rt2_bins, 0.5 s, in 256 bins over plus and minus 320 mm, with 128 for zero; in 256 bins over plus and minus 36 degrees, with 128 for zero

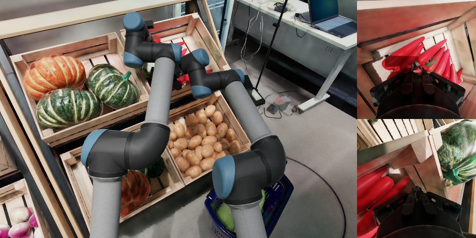R 754 346 835, 12 82 -56, -28 56 78, 1. L 911 355 894, 61 -8 -79, 6 -99 15, 16. Camera -70 142 1459, 69 6 -73, 8 -100 0

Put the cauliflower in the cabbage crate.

0 127 128 130 128 128 128 255 127 128 130 127 129 127 207
